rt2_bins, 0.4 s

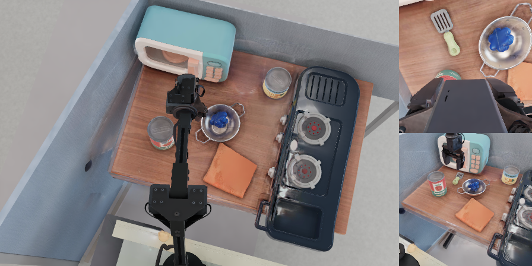R 356 95 121, -3 0 -100, -20 -98 0, 55. Camera 7 -35 1281, 25 7 -96, 28 -96 0

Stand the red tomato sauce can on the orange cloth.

0 111 154 124 127 127 150 0
